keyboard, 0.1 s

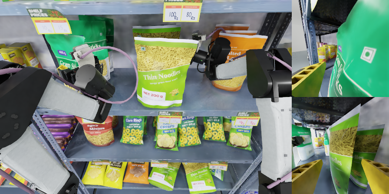R 144 256 686, -89 -17 43, 44 -3 90, 90. L -256 232 494, -72 -22 65, 68 -5 73, 75. Camera 427, -1 62 79, 100 1 0

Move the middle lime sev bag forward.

R> a5 f1 w3 q1 z3
